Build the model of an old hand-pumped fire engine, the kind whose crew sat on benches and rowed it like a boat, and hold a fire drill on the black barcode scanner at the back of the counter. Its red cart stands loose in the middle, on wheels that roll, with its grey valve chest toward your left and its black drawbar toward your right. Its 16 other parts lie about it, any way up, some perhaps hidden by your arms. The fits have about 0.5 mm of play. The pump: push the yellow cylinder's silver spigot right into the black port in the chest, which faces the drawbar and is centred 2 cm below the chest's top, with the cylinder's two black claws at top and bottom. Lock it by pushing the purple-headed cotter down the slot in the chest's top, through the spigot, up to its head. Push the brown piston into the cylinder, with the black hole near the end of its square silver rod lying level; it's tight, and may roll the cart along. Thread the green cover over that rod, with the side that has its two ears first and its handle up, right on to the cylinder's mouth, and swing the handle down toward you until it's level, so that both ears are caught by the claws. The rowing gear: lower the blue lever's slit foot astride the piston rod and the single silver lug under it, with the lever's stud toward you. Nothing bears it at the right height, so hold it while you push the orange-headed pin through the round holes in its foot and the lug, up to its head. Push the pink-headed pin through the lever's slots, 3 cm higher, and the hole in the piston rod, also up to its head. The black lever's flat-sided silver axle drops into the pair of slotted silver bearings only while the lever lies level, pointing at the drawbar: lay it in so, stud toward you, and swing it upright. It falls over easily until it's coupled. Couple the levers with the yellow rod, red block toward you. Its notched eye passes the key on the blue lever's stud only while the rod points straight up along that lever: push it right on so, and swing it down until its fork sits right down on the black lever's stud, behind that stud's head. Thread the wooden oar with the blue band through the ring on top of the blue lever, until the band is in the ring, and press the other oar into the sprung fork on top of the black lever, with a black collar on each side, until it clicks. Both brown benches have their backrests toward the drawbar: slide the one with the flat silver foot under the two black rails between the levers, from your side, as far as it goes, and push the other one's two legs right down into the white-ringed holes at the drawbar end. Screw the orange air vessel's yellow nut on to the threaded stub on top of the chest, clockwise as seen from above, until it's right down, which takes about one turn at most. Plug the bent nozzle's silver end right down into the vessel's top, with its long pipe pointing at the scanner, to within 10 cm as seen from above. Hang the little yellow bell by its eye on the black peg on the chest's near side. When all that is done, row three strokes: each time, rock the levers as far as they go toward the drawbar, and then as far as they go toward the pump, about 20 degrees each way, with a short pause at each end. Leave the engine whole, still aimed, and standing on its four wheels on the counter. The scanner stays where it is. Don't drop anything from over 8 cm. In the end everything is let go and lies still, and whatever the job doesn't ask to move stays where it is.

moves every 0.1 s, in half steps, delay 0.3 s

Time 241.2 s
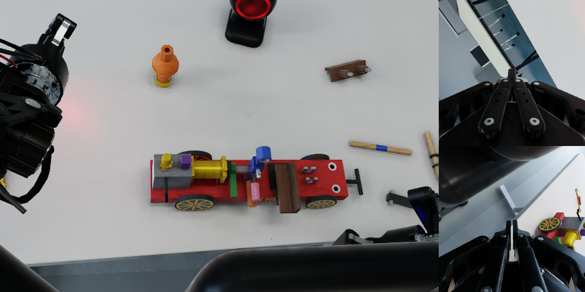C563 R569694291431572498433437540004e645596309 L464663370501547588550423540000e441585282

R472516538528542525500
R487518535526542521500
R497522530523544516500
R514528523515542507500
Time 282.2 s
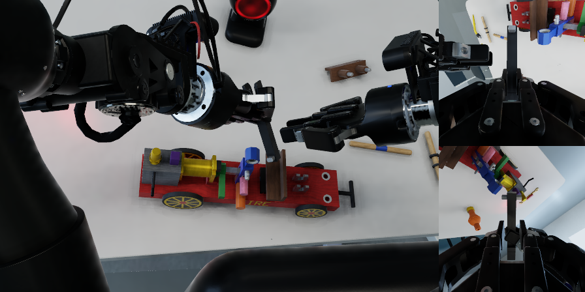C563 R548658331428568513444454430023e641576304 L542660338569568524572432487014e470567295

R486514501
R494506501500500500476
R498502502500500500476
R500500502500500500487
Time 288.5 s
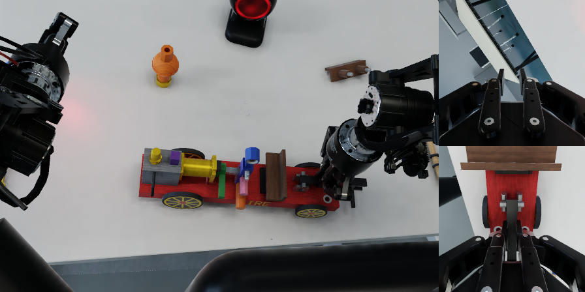C563 R579704332499600499501501600014e609586319 L465663370501547588550424540024e447580287

R500510502
R500512500
R498510500
R500508500
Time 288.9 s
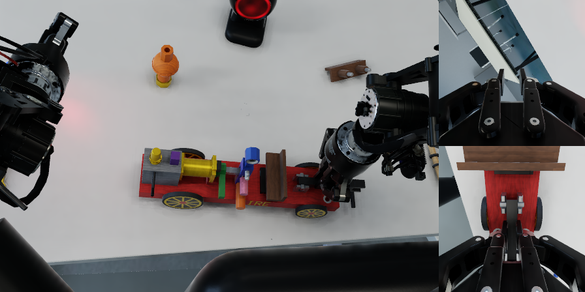C563 R579706331499600499501501600014e607586319 L465663370501547588550424540024e447580287

hold
hold
R500500500
hold
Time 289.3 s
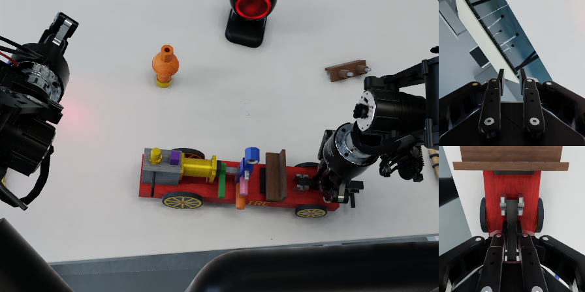C563 R579707332499600499501501600014e607587320 L465663370501547588550424540024e448580287

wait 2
R500500500500500500514 L489518487491504507500
R500500500500500500509 L478538474483508514500
R500500500500500500506 L469546467473516526500
L467550465465524531500
L465546469461528532500
L469542471461532532500
R500480500 L469540471461536532500
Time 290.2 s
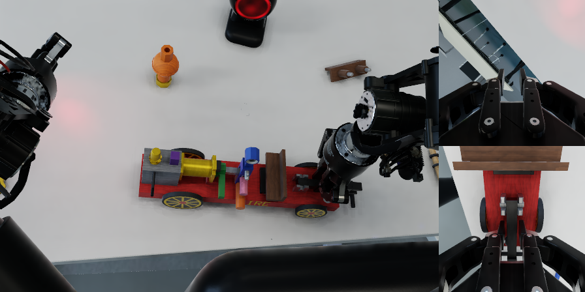C563 R579707332499600499501501600022e607587320 L460673363502562578564439547024e450578288

R500460502 L471544469459538530500
R505450513504502500500 L469544471457540526505
R508452519506502503500e504454480 L469548467456542522505
R521452532514504503500e512452479 L465552465456544518505
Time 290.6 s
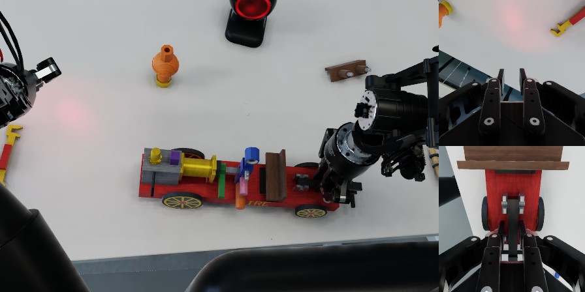C563 R579705331500600499501501600022e607586319 L453683355502583555585470542024e458574293

R531450549522506504500 L467556463456544514500
R540450562531512507500 L466558461459540508500
R545450571539514510500 L466560459463536507500
R546450567543516512500 L471562465472526503500
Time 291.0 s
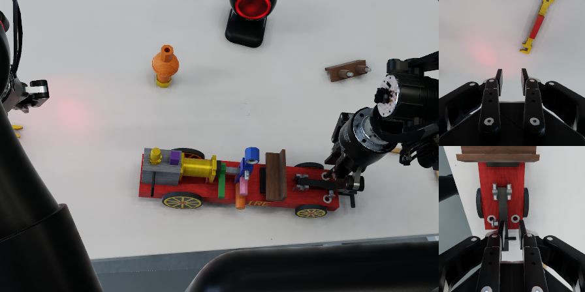C563 R582696336498600506503494600022e610577315 L446692348501597526598494518030e463580300

R546450565545516514500 L483564472478518500500
R546454561543514514500 L490560481488510499500
R546456561543514516500 L497556488
R546456561542514518500 L503534492
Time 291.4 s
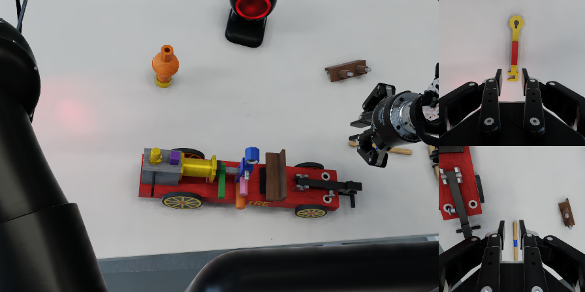C563 R591686351494593535513466593022e621572311 L440703342500600502600500495030e464593305

R551460557542514518500 L504514496e485506493
R551460559540514518500 L502504500e481498490
R553464555535512517500 L498500500
R551464555531510515500 L496502496
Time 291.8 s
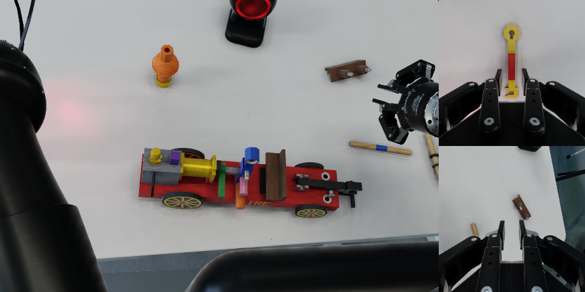C563 R599677363488578561524443578022e631572307 L439711340500600498600500492030e464602306

R549468553525508512500e550532483 L500502498
R540474544519506510500e546528480
R541478538513508507500
R524490520506504503500 Le487496493
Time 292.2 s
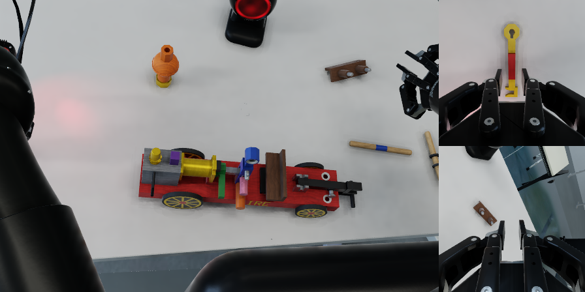C563 R608667377484555582538426556022e641577305 L439712340500600499600499492030e462602305

R507496507 Le487496493
hold
hold
hold
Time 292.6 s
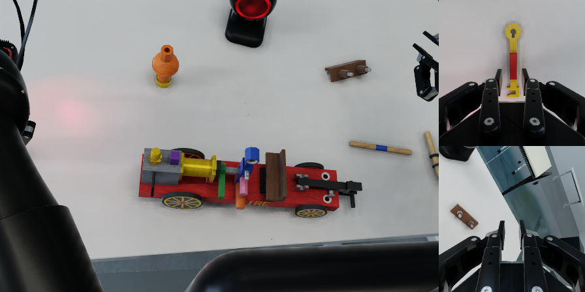C563 R614663383485547587542423549022e646581303 L440712340501600499600499492030e461602305

hold
hold
hold
hold
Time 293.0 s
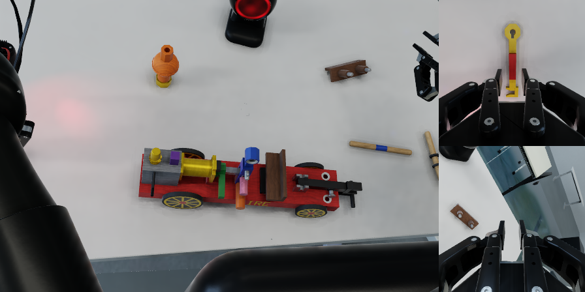C563 R614663383485547587542423549022e646581303 L439712340501600499600499492030e460602304

hold
L500516500
L500532500
L502538498
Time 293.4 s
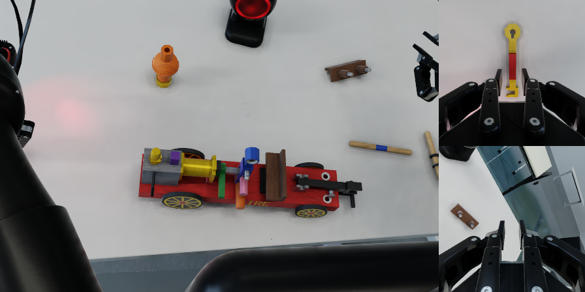C563 R614663383485547587542424549022e646581303 L439712340501600499600499492030e460603304

L504536500
L504526500
L504520500
L504510502502500500469
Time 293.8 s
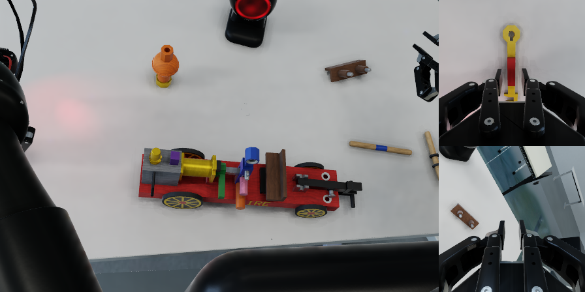C563 R614663383485547587542424549022e646581303 L439716340501600499600499493030e460607304

L504504502502500500469
L504500502500500500481
L504498504500500500489
L504498504500502500489
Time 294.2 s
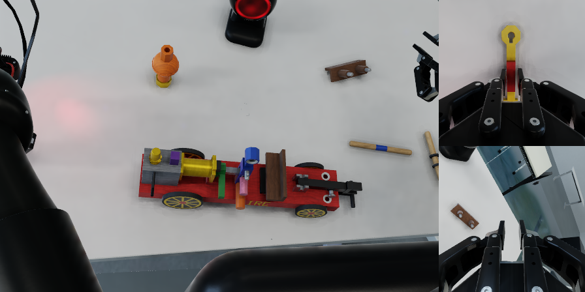C563 R614663383485547587542424549022e646581303 L439721339500600499600500493015e460611304

L504498504500502500489
L502488504
L502478502e488476495
L500462502e485460493
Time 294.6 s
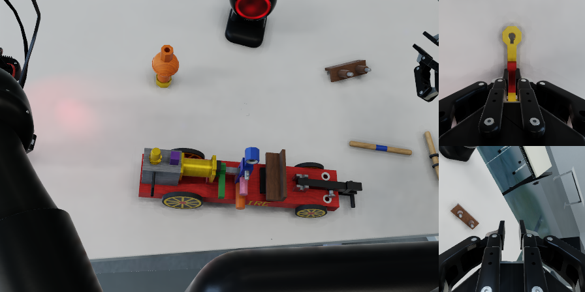C563 R614663383485547587542424549022e646581303 L439721339500600498600500493012e460610304

L498452504
L497466506
L497484506
L496496500
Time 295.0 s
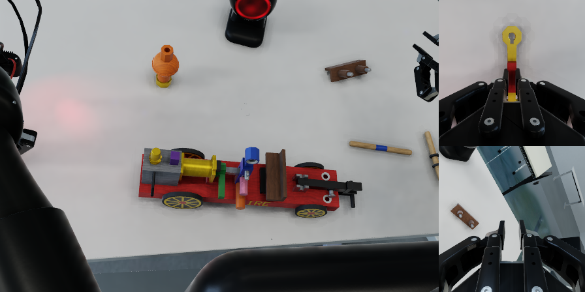C563 R614663383485547587542424549022e646581303 L440716339500600498600500492012e459606304

L496498500
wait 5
R473498483497500512500 L508474501502500498490
R449496467492500521500 L518450502502500496490
R428494453485500535500 L543428510509500491490
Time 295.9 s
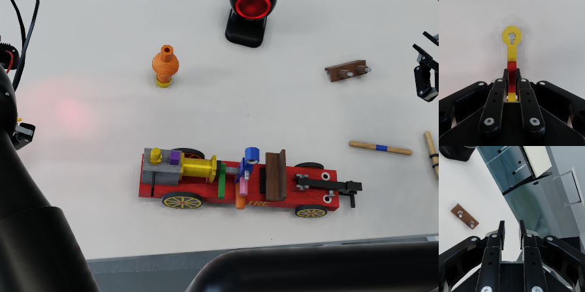C563 R614663383485547587542424549022e646581302 L440713340500600498600500492012e459603303

R418490450480500544500e531508475 L565418514511502487490
R415488448475500552500e535512471 L577410517514504483490
R427494447471502553500 L578408520516504481490
R427494449467502553500 L581410518518502480490
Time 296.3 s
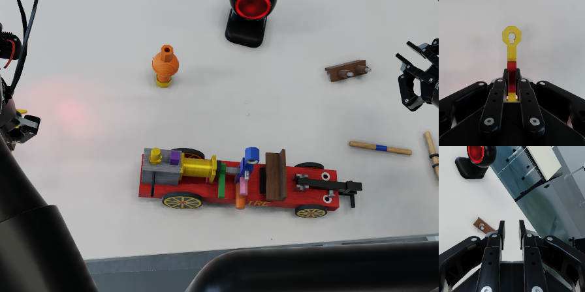C563 R602663376475551583555437555022e648581301 L445703340504600501600496492012e458592301

R426492451463502551500 L579410516520502478490
R426492451461502549500 L579412516520504478490
R424492451459502546500 L579416516520504476490
R422494450456502544500 L583422516520504476490
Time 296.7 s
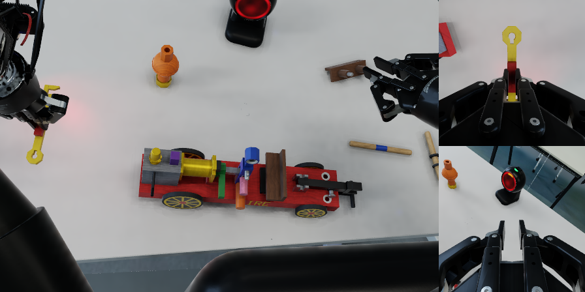C563 R586661365455555570573477564022e653583297 L461686342517598511598484489012e457577294

R421494448454502542500 L587426514520504476490
R421496448457502534500 L593432515522504476490
R421498448461500528500 L595440515522504476490
R424502453470498521500 L601452512520504476490
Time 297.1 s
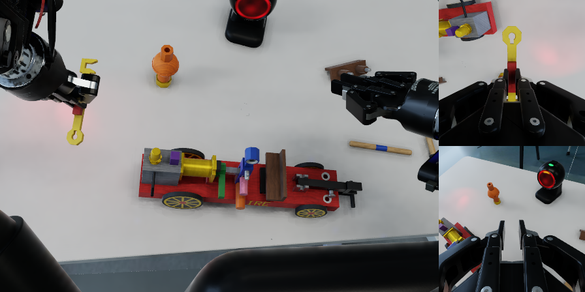C563 R570660354437556554575524562022e653584297 L477670345534591523594470483012e454569285

R431508461475498514500e481530532 L605460512518504478490
R443518483485498507500e479536534 L608476510518504480490
R458530500494500501500 L611486511518504480490
R478522504 L614506503514504481490
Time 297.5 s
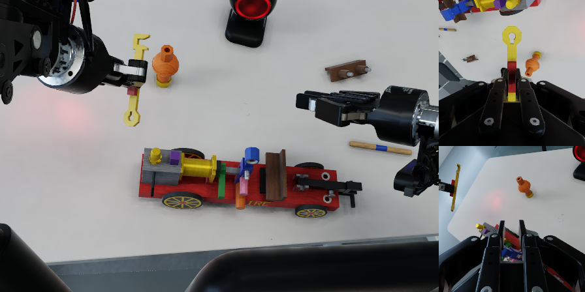C563 R556659346428555542569550552022e650586301 L494660348547581535588459476012e453566280

R488508497 L614518503512504483490
L608528500509504485490
Re510516497 L600530500507504487490
Re510520497 L585528498503504492490e551526551
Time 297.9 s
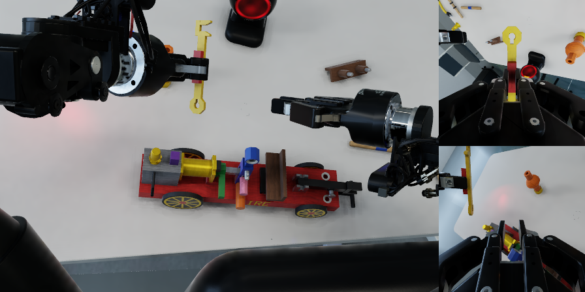C563 R548662345426555538567555549022e646591307 L520655352560565546580449467012e457568286

R504504500 L570522499503502494490e550520541
L540512498
L515510493
L502506498
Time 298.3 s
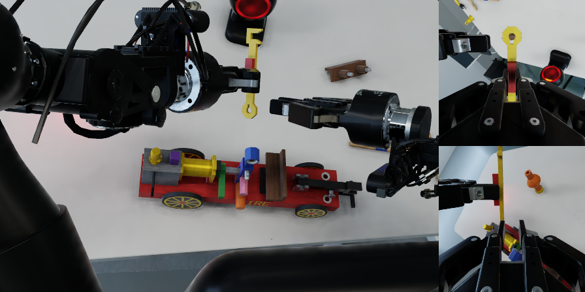C563 R547662344426555538567556549022e646593307 L538658354566557549575445463012e465573296

L500504498
L500504498
hold
hold
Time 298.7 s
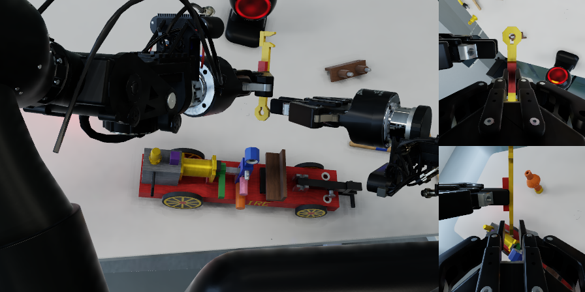C563 R547662345426555538567556549022e646593307 L542659354567556549574445462012e468574299

hold
hold
hold
R487508507
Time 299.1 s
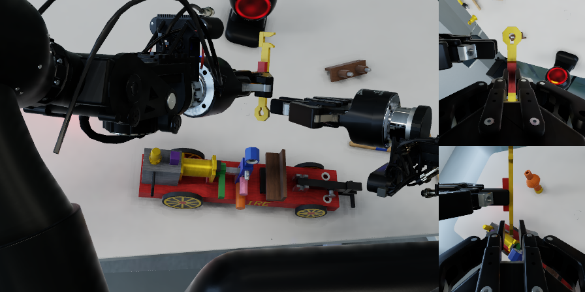C563 R548662345426555538567556549022e646594307 L541659354567556549574444462012e468574299

R475516512
R469520511
R471520507
R477516506e489530513
R482512502e495530508
R492510499500500500478
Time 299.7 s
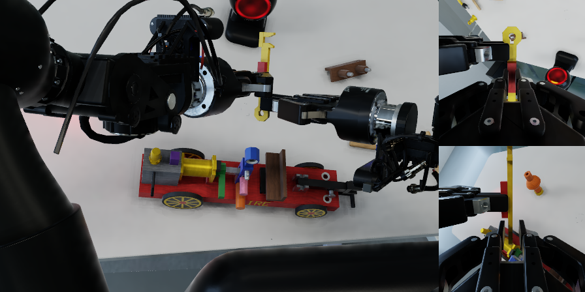C563 R544665347426555539567555549022e643596310 L541659354567556549574444462012e468574299

R496506498500500500478
R496500498500500500489
R498502498500500500494
R500502498500500500494
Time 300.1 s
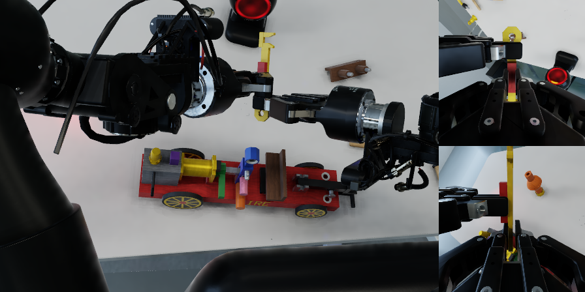C563 R541667348426555539567555550008e641600312 L541659353567556549574444462012e468574299

R500500498500500500494
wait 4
L500500502500500500514
L500500502500500500512
L500500500500500500509
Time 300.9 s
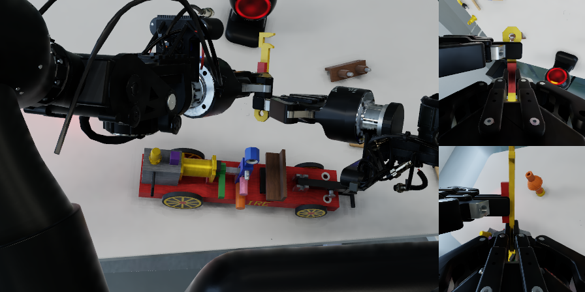C563 R541667348426555539567555550006e641600312 L541659353567556549574444462012e468574299

hold
hold
hold
hold
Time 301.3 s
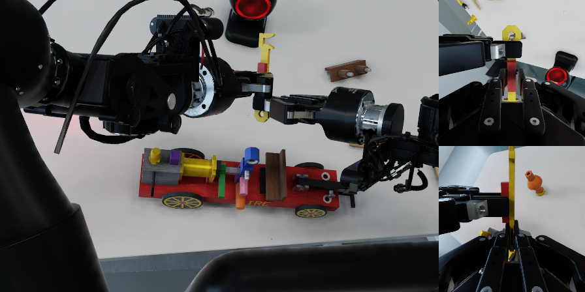C563 R541667348426555539567555550006e641600312 L541659354567556549574444462022e467574298

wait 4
L485486489
L468474477
L467468471487492485500
L473470467473484469500
L477480470458480456500
Re506516497 L481488472447476449500
R500500496512486499494e513514493 L482494478440476450500
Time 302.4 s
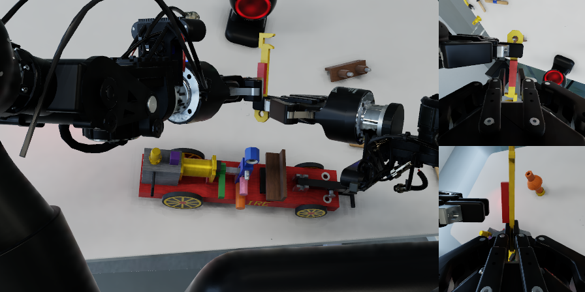C563 R541667348426555539567555550006e641600312 L537656348569555547571437469022e461573294

R505504488524472496494 L484494478440478450500
R507504489539462496494 L484494478440480454500
R505500490547456496494 L486496477436482456500
R509504493549458497494 L486496477436486458505
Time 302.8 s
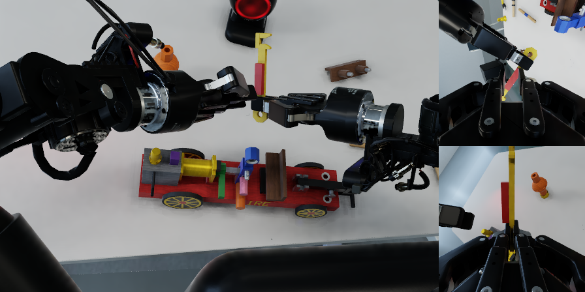C563 R540666347423553536563551559006e643601311 L534653341581545538545411509022e451578289

R509502495550458499494 L484500474434488460505
R507504495552460501494 L486502475437490466500
R506504497554462503494 L489502473443494470500
R503504490556462503494 L495502471454498476500
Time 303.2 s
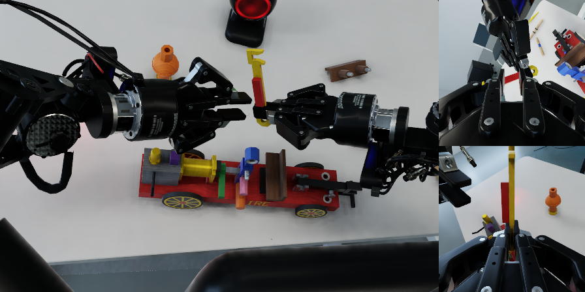C563 R541666344414543526539524589006e644601310 L532651336590532529512417555024e447583288

R503504490556464505494 L501506472462500482500e492518501
R503504490550470507494e500534500 L518508482479500492500e492522501
R503506492545476508494e500536500 L531508495494500497500
R503504494537482510494 L522506498
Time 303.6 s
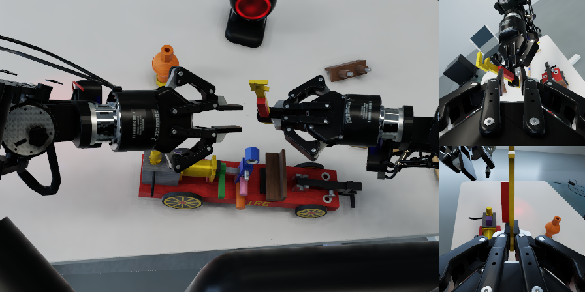C563 R541665341406532514510484598006e644604311 L531651330595523522494444583026e447585289

R503504494531484507494 L508504497
R500502498518492504494 Le489512493
R498500504 Le489510491
R498500504
